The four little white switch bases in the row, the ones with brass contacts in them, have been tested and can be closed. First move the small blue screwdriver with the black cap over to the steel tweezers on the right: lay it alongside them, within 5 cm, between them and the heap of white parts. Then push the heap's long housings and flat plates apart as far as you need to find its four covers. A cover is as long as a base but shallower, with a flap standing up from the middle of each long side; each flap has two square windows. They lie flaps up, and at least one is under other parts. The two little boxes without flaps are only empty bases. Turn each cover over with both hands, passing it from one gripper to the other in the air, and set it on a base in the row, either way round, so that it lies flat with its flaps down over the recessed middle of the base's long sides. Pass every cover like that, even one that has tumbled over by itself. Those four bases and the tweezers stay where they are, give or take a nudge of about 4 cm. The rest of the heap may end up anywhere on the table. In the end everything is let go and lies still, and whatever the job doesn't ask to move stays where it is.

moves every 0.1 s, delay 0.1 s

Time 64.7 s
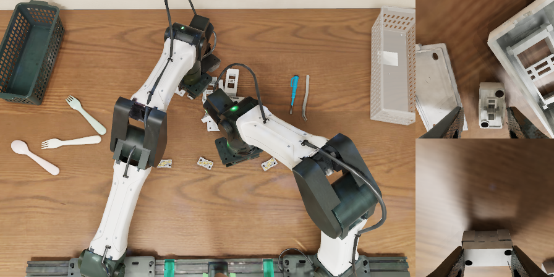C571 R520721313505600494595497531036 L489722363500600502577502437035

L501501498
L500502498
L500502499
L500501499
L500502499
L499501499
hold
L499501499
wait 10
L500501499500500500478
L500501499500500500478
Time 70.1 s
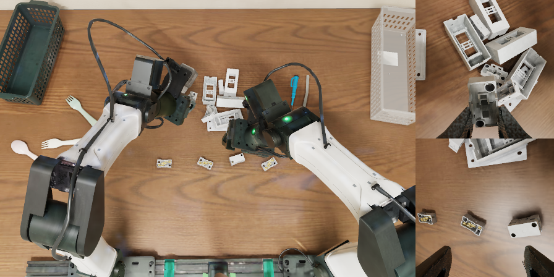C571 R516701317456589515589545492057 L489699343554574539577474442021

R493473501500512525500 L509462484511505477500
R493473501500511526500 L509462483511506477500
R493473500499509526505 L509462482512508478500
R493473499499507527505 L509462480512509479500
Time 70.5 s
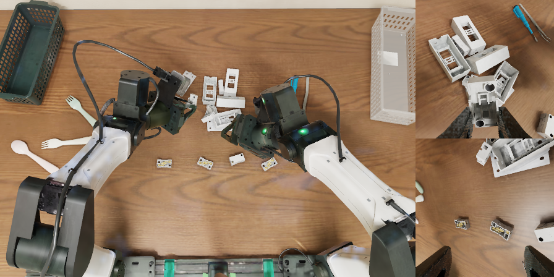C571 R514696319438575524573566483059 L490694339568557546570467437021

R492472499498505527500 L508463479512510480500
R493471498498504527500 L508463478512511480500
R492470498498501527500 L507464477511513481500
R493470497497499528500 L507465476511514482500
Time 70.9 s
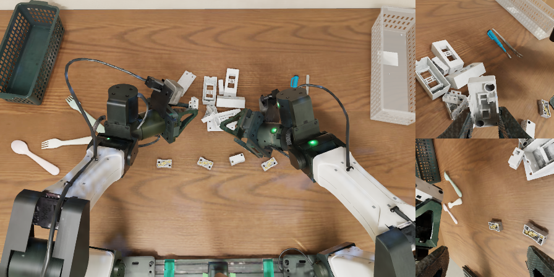C571 R511691322423556530552583480062 L491689334580537547559465427021

R493470497497496527505 L507465476512515484500
R493471495495494526505 L506466474512516485500
R493475495494490525500 L506467474512517487500
R494479495492487523500 L505469473511518488500
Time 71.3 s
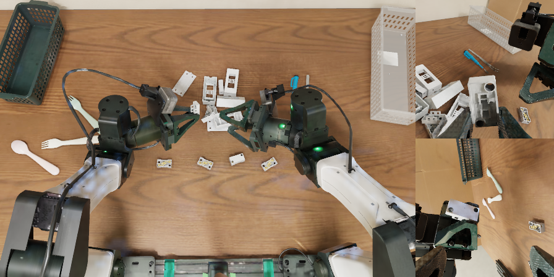C571 R508681324410530530527595485066 L493682328589518541545468416021

R494480494492484520500 L505472473511519490500
R494478493492481518500 L504476473509520492500
R495480494494482514506 L504484477506517495500
R497481497495485509506 L504488481504514496500
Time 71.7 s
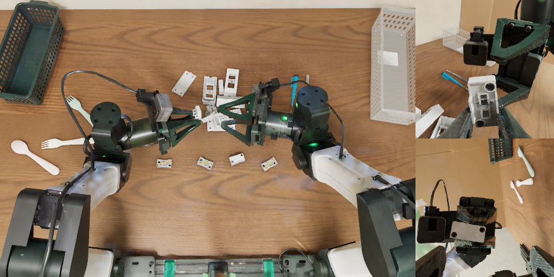C571 R506676324402511516508598485068 L494675322596505528528477407021

R498479499497488506500 L504490484503512497500
R499477501501489506500 L504491486502511498500
R499478503503490506500 L504491486502510499500
R500482504502491504500 L504489488504509499500
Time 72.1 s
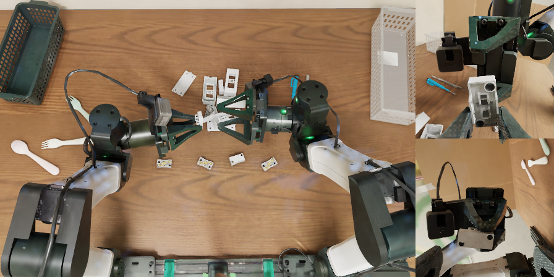C571 R504673323400504503503598482071 L495673319598501519519479404021

R501486503500494502500 L503489491504507499500
R502486503502497502500 L502490494504505499500
R502488504503499502500 L501490495503504499500
R502489505503500501500 L501491496503504499500
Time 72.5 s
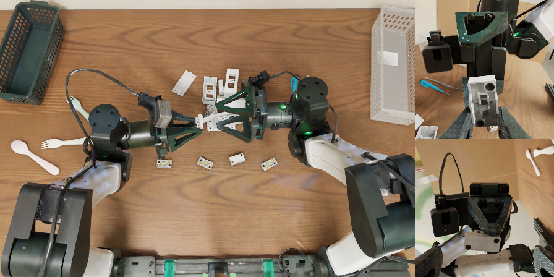C571 R504672323400502497502598480071 L495673317599501515515480403021

R502491505 L501492496503503499500
R502491505 L501492497502503499500
R501489505505500501500 L501494498
R501492503504500501500 L501495499
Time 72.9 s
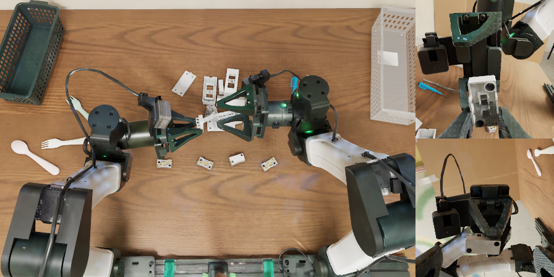C571 R504671323400502497502598480071 L495672317599500514513481403021

R500495501 L501495500
R500497500 L500495501
R500498500 L500496501
R500498500 L500496502
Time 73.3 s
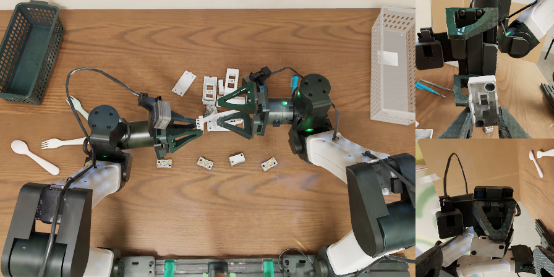C571 R504670324400501497502598482071 L496672316599500512512481403021

R500498500 L500496502
L500496502
L500497501
hold
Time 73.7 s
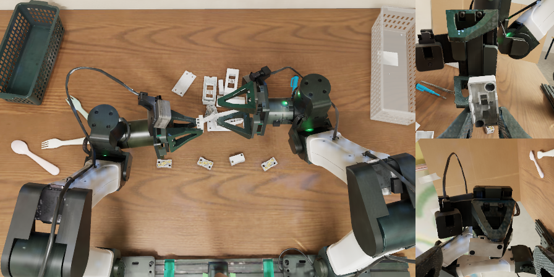C571 R504670324400501497502598482071 L496671316599500512512482402021

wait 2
R492497494496497501500
R486496490493495501500
R483498488488494501500
R482501487487493500500
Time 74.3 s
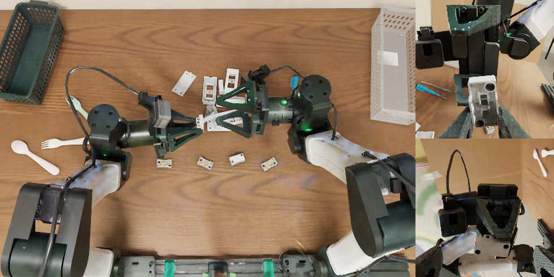C571 R503667323400499495500598483071 L496671316599500512512482402021

R485504489487494500500
R487507491489495499500
R488509492491496499500
R489509493493496498500
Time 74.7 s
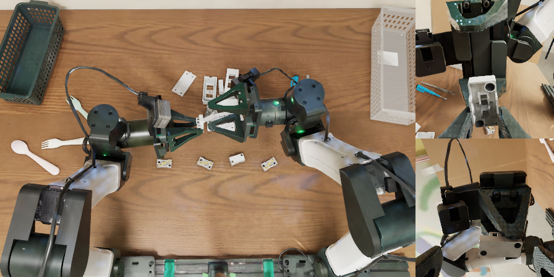C571 R499665319401498490500597477071 L496671316599500512512482402021

R490509493494497499500
R490509493496497499500
R491509493496497499500
R493510495495498498500
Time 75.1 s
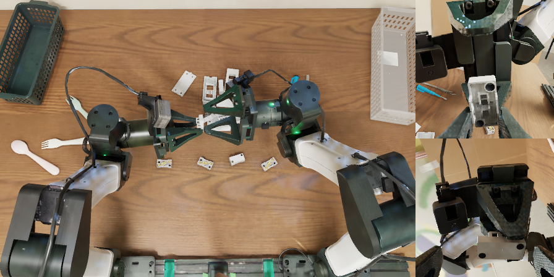C571 R497665318401498487501597475071 L496670316599500512512482402021

R495510497495498498500
R496509498497499499500
R496508498
R496508498
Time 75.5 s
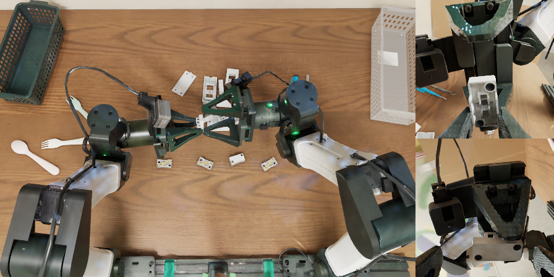C571 R496666317401498486502596473071 L496670316599500512512482402021

R496508498497499499500
R498506499
R499504499
R500503500
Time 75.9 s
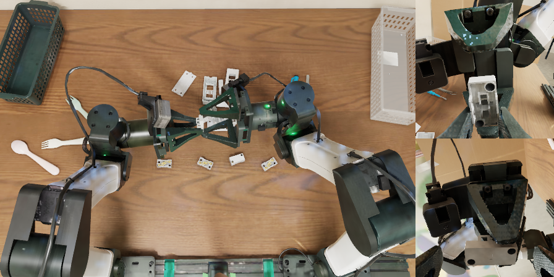C571 R495667316401498485502596472071 L496670316599500512512482402021

R500502500
R500502500
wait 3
R500501499499500500460
R500501499499500500460
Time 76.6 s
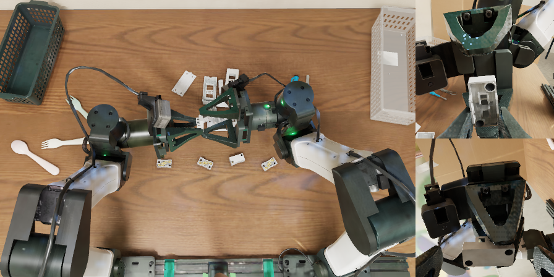C571 R495668317401498485502596472061 L496670316599500512512482402021

R500501499499500500481
hold
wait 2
R500501499499500500506
hold
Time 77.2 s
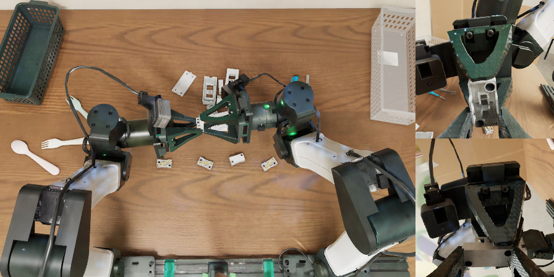C571 R495668317401498485502596472036 L496670316599500512512481402021

hold
hold
L500501500501500500536
L500501500501500500536
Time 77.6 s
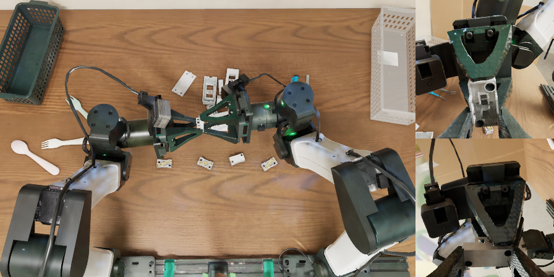C571 R495668317401498485502596471036 L496670316599500512511482402029

L500502500499500500519
L500502500
L500502500
L500502500
R505499505502502500500 L493502505498497500500
R509499509502503500500 L486502510498495500500
R514505507504510498500 L480504515498491502500
